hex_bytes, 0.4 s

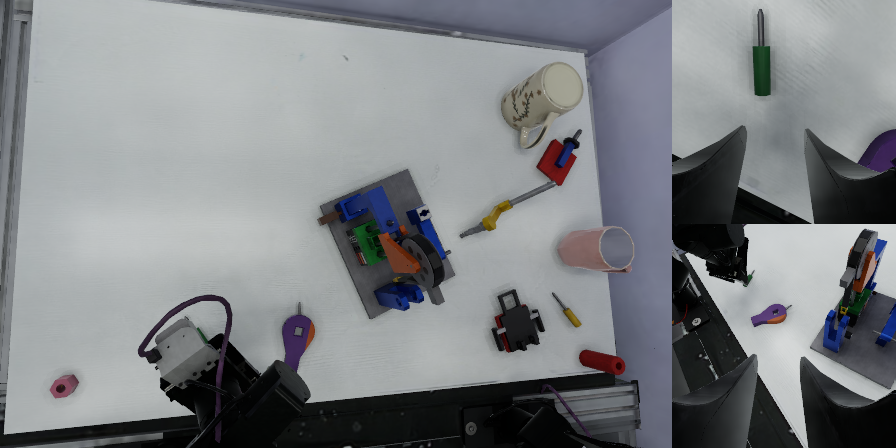R 359 379 -196, -85 21 49, 52 14 84, 31. L -32 643 -136, -27 84 47, 80 -7 59, 43. Camera 700, 23 97 12, 97 -23 0

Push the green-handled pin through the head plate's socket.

8008008008008008009E08037FF8067F27FB804796
